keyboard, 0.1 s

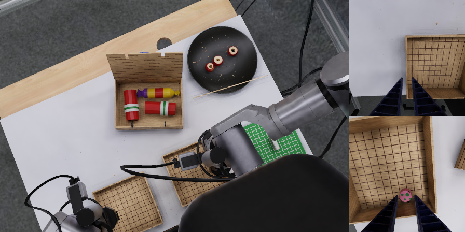R 99 1100 71, -17 98 -5, -26 0 97, 33. L -196 1059 -103, -3 100 8, 92 -1 38, 20. Camera 1129, 0 99 17, 100 0 0

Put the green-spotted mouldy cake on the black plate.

R> f1 x23 L> x1
